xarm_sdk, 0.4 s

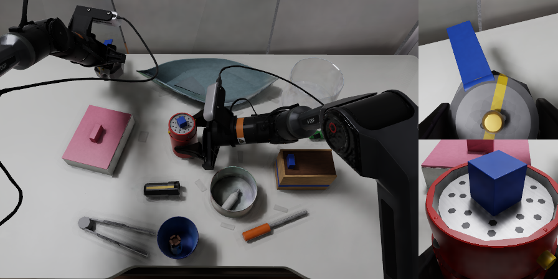R 363 34 57, 11 92 -37, 99 -11 1, 62. L 560 233 96, 53 -16 -83, -23 -97 3, 56. Camera 0 -28 706, 48 0 -88, 1 -100 0
right.set_servo_cartesian([363.2, 33.8, 57.3, 179.2, -68.3, 84.2])
right.set_gripper_position(528)
left.set_servo_cartesian([559.7, 233.0, 96.0, 177.8, -33.8, -12.3])
left.set_gripper_position(478)

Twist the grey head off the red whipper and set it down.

right.set_servo_cartesian([365.5, 31.5, 55.4, 179.9, -67.8, 83.0])
right.set_gripper_position(439)
left.set_servo_cartesian([563.8, 226.5, 47.0, 181.5, -36.2, -14.6])
left.set_gripper_position(392)
